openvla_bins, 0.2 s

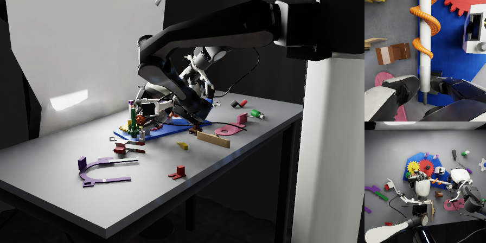R 30 -43 1525, 6 100 -5, -58 8 81, 13, tips -14 -91 78, -13 -52 83, -23 -74 14, -41 -74 7, -58 -73 -5. L -137 -4 1406, -56 68 47, -51 -73 45, 39, tips 12 -104 79, 13 -40 79, 18 -72 14, 35 -73 4, 53 -71 -3. Camera 492, 0 -95 -31

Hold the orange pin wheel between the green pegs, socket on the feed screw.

124 128 127 134 127 133 0 128 128 128 128 128 128 128 128 128 128 128 128 128 128 128 128 128 128 128 128 128 124 128 128 128 128 128 128 128 128 128 128 128 128 128 128 128
